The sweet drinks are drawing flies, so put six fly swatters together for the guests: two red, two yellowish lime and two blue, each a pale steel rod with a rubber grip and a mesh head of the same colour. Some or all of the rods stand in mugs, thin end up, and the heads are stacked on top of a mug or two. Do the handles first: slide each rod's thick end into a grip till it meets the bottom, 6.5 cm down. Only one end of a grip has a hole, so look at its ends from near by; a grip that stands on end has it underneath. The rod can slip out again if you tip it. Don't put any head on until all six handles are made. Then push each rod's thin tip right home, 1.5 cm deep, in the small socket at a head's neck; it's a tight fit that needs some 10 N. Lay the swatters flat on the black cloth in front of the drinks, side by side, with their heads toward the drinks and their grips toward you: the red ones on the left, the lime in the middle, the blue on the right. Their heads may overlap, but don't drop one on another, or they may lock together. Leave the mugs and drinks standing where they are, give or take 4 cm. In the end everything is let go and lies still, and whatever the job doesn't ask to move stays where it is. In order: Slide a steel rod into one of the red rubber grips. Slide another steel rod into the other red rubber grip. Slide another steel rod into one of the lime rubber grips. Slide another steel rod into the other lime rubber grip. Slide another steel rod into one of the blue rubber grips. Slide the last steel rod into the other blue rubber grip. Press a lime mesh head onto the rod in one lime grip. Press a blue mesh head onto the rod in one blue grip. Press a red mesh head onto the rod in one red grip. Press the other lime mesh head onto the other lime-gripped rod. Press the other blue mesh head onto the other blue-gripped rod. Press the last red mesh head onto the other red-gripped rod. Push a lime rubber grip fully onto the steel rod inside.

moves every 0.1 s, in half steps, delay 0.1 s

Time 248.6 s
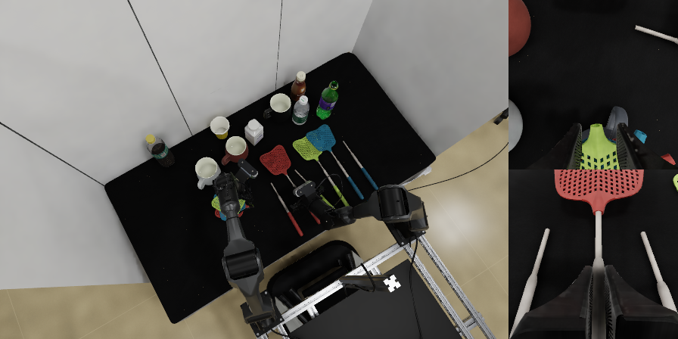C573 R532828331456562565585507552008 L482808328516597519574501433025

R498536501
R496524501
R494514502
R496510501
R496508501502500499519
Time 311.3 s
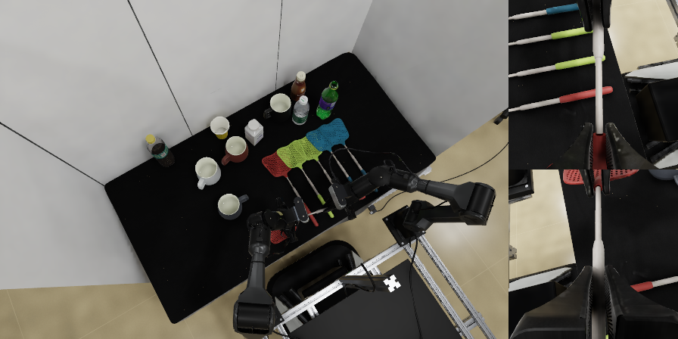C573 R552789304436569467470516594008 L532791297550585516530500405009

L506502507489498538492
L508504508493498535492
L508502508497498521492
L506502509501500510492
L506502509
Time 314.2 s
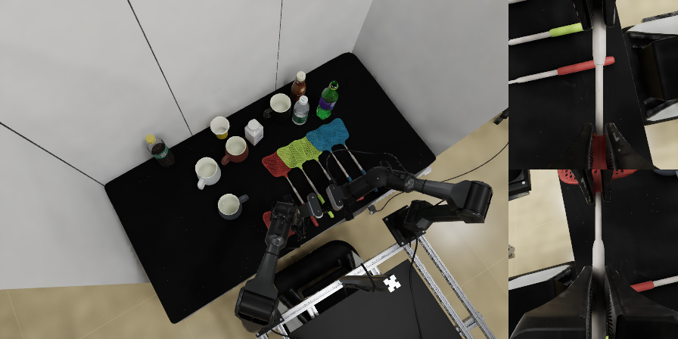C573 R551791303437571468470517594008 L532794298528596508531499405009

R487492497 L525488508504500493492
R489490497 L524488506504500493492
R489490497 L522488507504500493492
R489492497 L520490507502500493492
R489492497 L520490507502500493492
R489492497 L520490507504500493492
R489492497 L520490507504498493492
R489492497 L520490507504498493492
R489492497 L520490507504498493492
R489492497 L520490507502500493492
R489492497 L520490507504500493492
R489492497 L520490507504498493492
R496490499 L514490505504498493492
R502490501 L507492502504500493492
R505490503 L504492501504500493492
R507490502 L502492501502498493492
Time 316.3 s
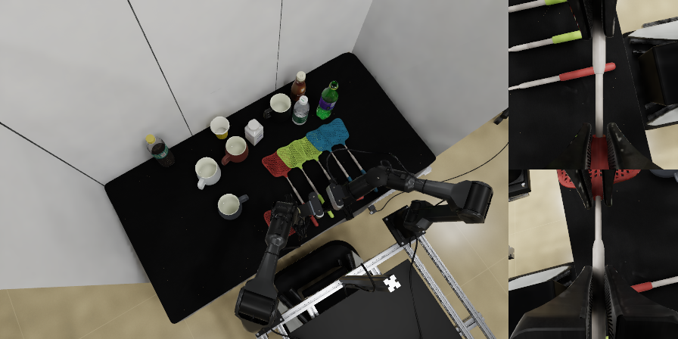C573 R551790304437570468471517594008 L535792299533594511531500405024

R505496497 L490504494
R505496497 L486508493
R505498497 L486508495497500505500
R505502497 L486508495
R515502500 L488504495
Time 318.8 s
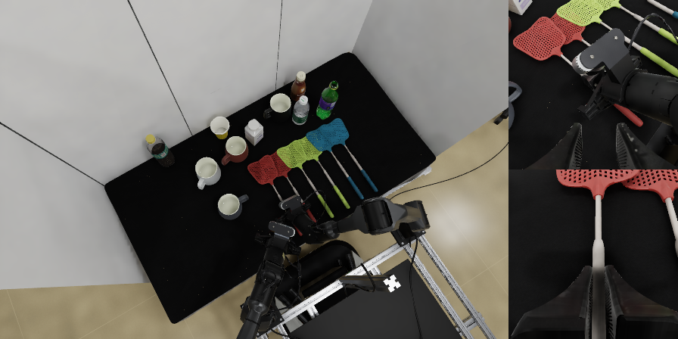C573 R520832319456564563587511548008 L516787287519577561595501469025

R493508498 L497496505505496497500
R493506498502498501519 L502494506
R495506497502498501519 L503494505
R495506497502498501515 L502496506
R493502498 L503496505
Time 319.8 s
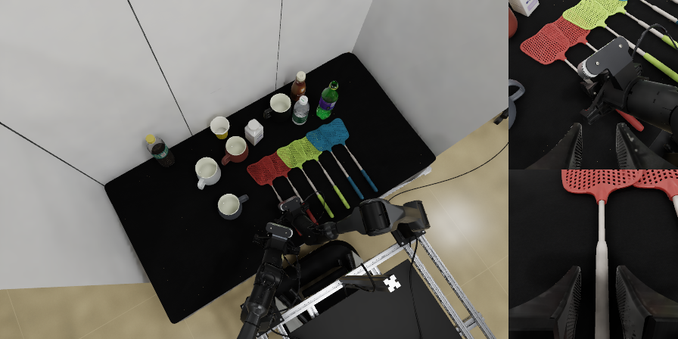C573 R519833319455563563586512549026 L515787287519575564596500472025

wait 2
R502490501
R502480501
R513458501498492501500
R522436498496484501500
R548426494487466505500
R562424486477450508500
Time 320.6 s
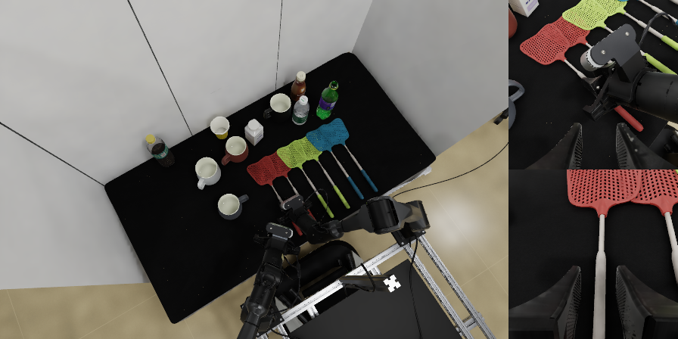C573 R522824318449563559582514556026 L515787287519575564596500472025

R582422481470442510500
R590420474465440509500
R599418468470442506500
R604416464478442504500
R606418462495444497500
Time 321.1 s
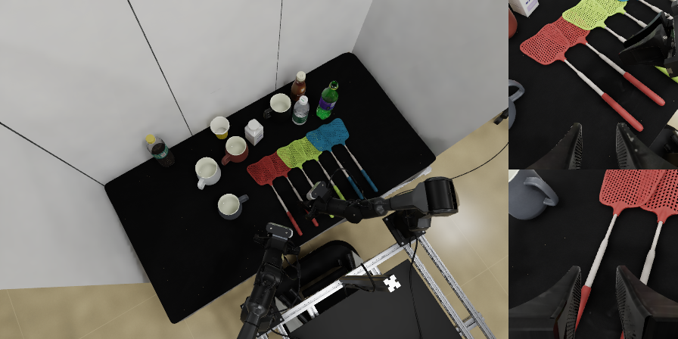C573 R539805315427565522553533578026 L515787287519575564596500472025

R608424462506446490500
R606436464522448480500
R608448470532452473500
R598466487539464469500
R585472501540472471500
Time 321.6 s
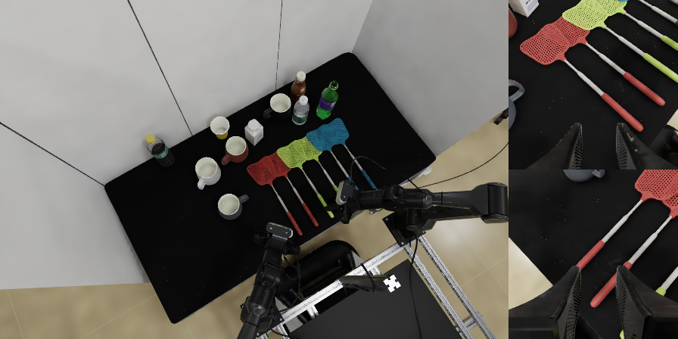C573 R559790308429570504523518596026 L515787287519575564596500472025

R562480507529484478500
R546488509521490484500
R526494506510496491500
R515496502505498495500
R508498500
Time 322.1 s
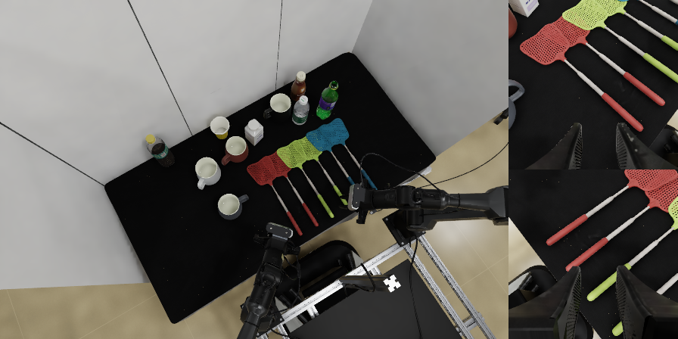C573 R566787310436576510516501599026 L515787287519575564596500472025

R506498498
R506498498
R506498498
R504498499
hold
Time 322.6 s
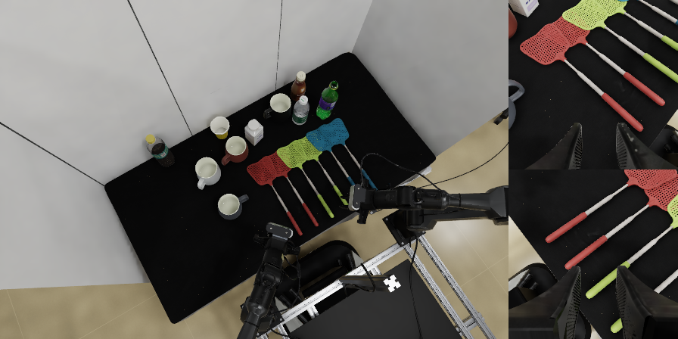C573 R567787309436577510516501599026 L515787287519575564596500472025

hold
hold
hold
R504506499496504499500 L506504509496498499500
R507512496493506498500 L515508517491498498500
R516530490486516493500 L537520538482494496500
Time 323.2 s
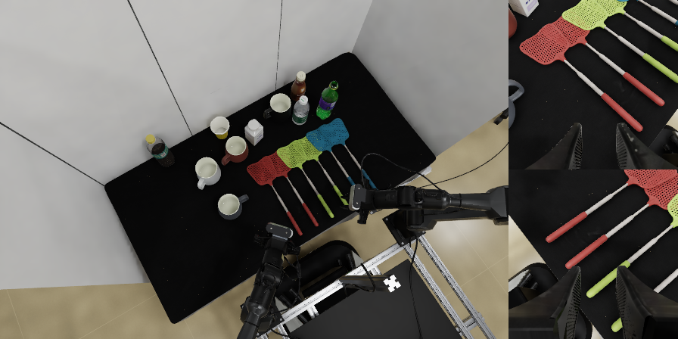C573 R567787309436576510518502598026 L516787288519575563596499472025

R525548485479522489500 L554530556474492494500
R534568479470536481491 L574546584466482496500
R537578476467544476491 L583556604461476500500
R529584476465556470487 L583566619458466505500
R521590478468562465492 L574572623459458509500
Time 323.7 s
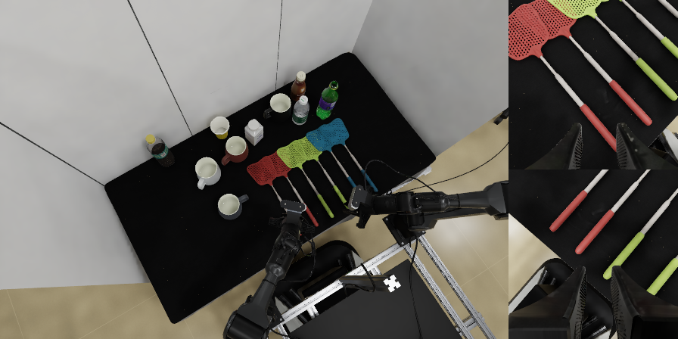C573 R572797305446584508541518590014 L531797306514588546599492485025

R509596479475568461492 L565580624463448510500
R501598479483570457500 L559586621466442511500
R491598482494566460500 L552592612473434507500
R486598485501560463500 L547594608477428506500
R489590490505544472500 L536592584486434502500
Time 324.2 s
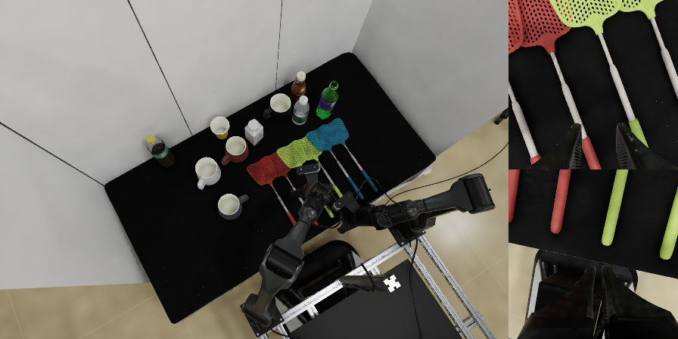C573 R570816300477596516580510559004 L544815333496596528596496526025

R493582496505530480500 L527588563489442499500
R499560498503516489500 L510570530494464500500
R500544500501506496500 L501552510496482501500
R500526500 L494528500497492503500
R504518499 L494512500
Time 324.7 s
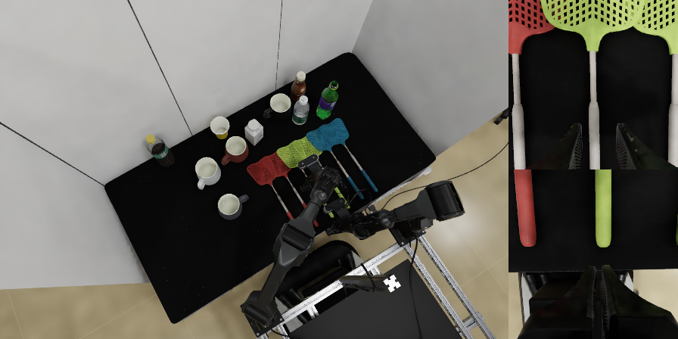C573 R569827300486597520587502549004 L548829340490597523587497549025

R509514502 L494506502
R511512501 L496504501
R513512503 L496502501
R513512503 L496502499
R511510501 L496502499
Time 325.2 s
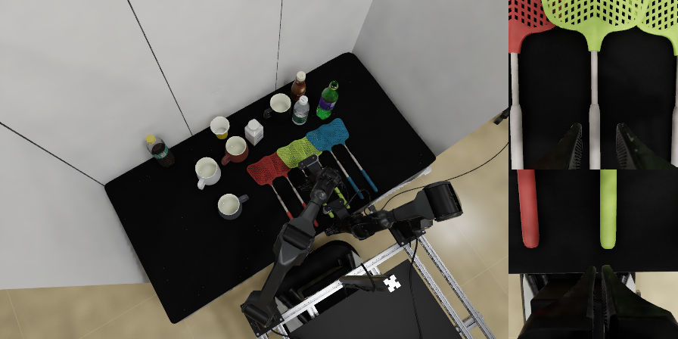C573 R569827300486597520587502549004 L548829341490597523587497550025

R506506500 L496502499
hold
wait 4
R501504504 L496506501
R500510506502500501500 L494512502
R500516508 L493518504
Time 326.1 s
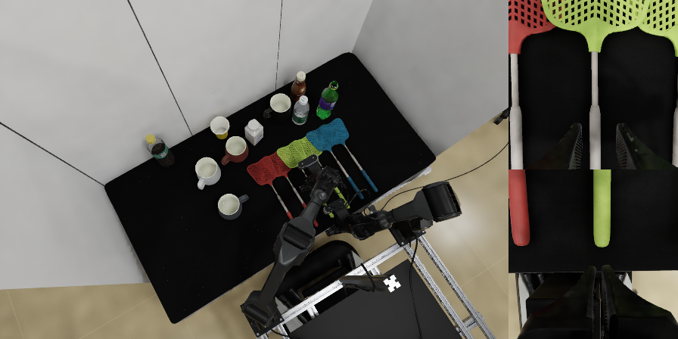C573 R570829300487597521587501549004 L547830341489597523587498550025

R499520511505502503500 L495524503
R498520509 L496524501
R498518507 L501524502
R499514502 L503518503
R499512502 L503514503
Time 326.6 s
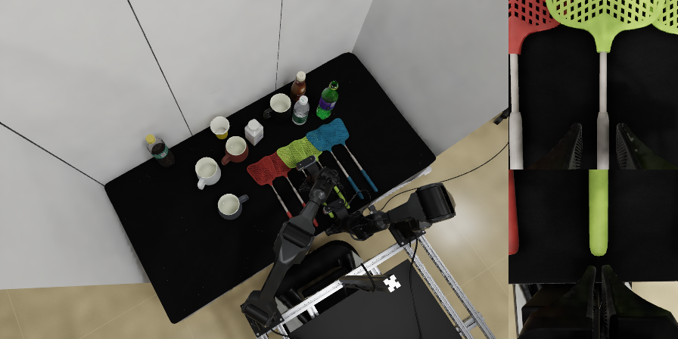C573 R570833301486596523587501549004 L546834341488597521587499550025

R501506502 L501510502
L501506502
L502506501
L502504501
L502504501
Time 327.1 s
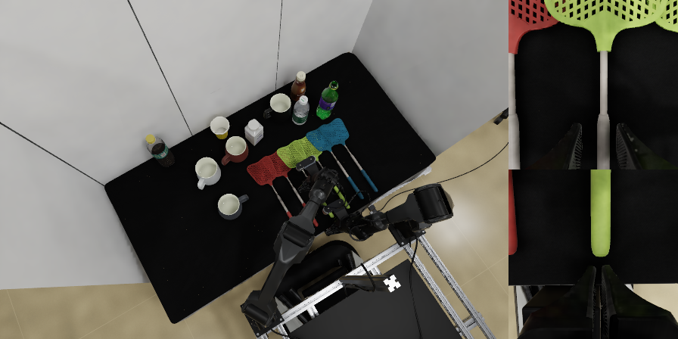C573 R570834301486596523587501549004 L546835341488597522587499550025

L502502501501502498475
L501500502501502498475
L501500502499502498488
L500498500500500500493
L500498500500500500493
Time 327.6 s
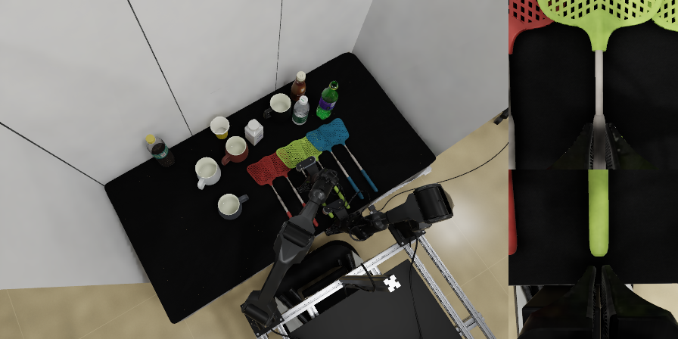C573 R570834301486596523587501549004 L546835341489597522587498550008

L500498500500500500493
R499500502
R497500505
R496500507
R492500510
R490500511
R488500511
R488498509
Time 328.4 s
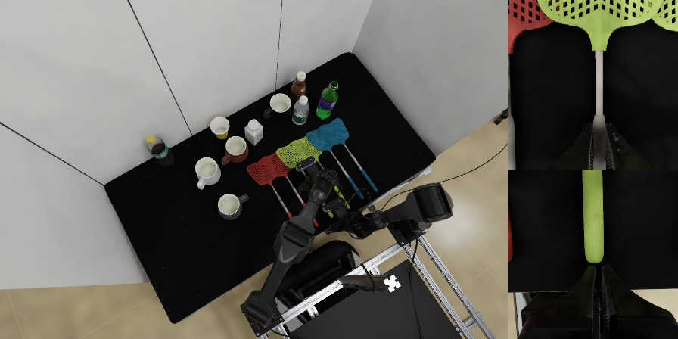C573 R570834303487596523588501548004 L546835341489597522587498550008

R487498507
R489498505
R488498503
R490498503
R490498501
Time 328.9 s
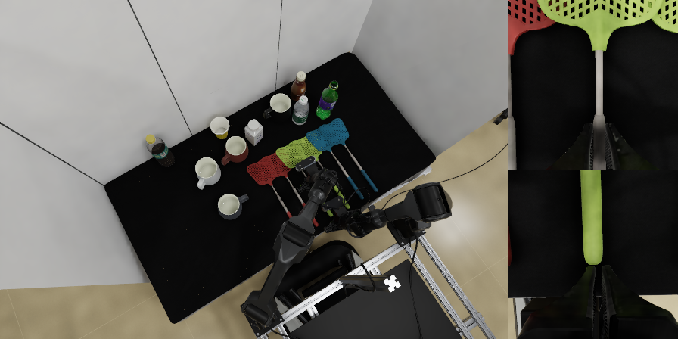C573 R569834304487596523588501548004 L546835341489597522587498550008

R492498500
R494498500
R494498502
R496498501
hold
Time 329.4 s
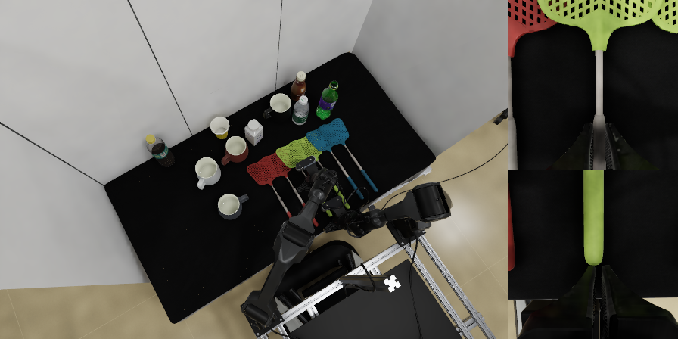C573 R568834304486596523587501549004 L546835341489597522587498549008

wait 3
R497498503
R495498505
R497500505
R497500503
L503502497
L503502497
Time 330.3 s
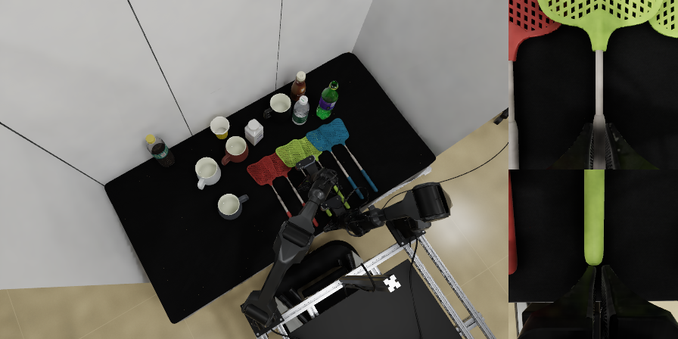C573 R568834304486596522587501549003 L546835342489597523587498549008

L503502497
L503502497
L503502497
L503502497
L503502497
L503502497
L503502497
L503502497
L503502497
R501498498 L503502497
R504498493
R506500490
R507500488
R507500488 L501502498499500498520
R508500492 L498502501499498498520
R507500494 L496502501500498500515
R509500494 L482498511
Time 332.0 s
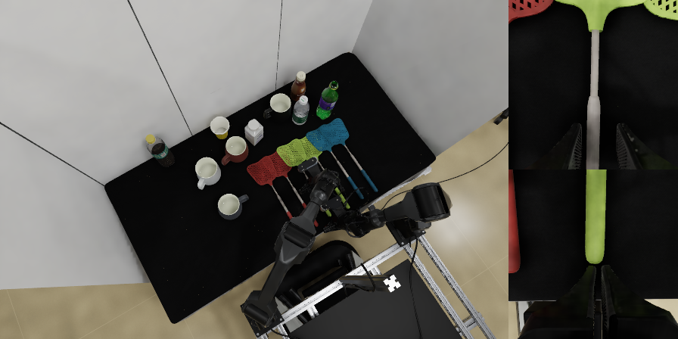C573 R568834303486596523587502548003 L549835339491597521587497550027

R509500494 L477498514
R511500493 L477498514
R509500496 L480498511
R510490497 L487486507
R510482499 L497476503
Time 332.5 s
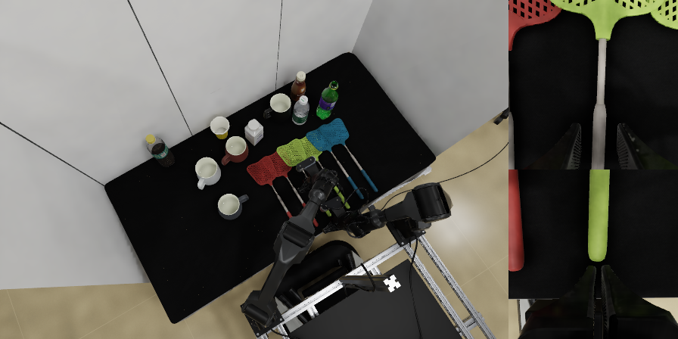C573 R567833303485596522587503549003 L546835341489597522586498551027

R511474501 L500466500
R510470499 L502458501
R506478498 L502466501
R502488499 L504478499
R500496500 L504488499
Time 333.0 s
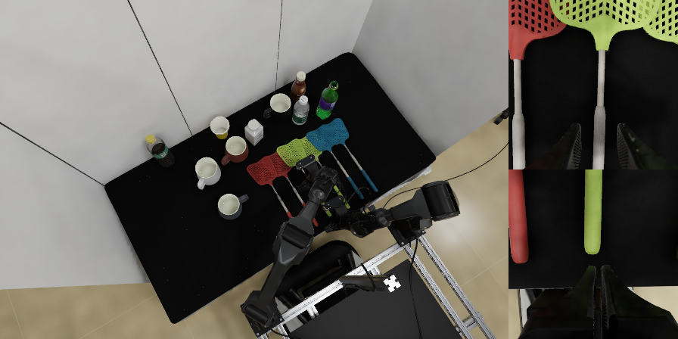C573 R569829303486596523588502548003 L546831342489597523587498550027

L504492499
L503492497
L505492497
L506492498
L506494498
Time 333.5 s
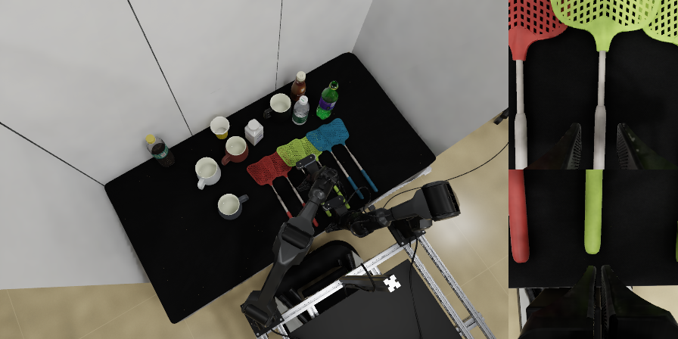C573 R568828303486596523587501548003 L546830341489597523587498550027

L506496498
L504498499
L504500499
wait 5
R505494503500498500500 L499488496500504500500
R511490503502496499500 L496476493501508498500
R525480510504490499500 L491444480505518497500
